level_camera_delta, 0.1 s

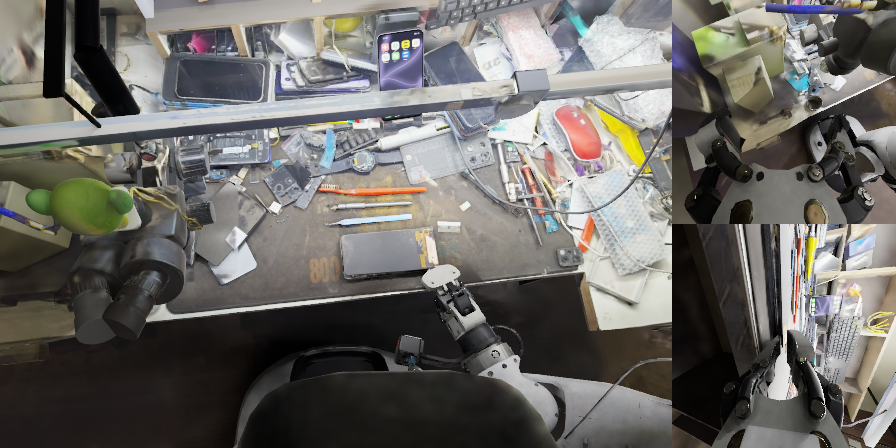R 162 816 110, -45 25 86, -2 -96 27, 8. L -451 566 30, 25 60 76, 95 0 -31, 120. Camera 836, 0 97 23, 100 0 0

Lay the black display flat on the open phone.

R508498505491487503505 L500500500500500500501
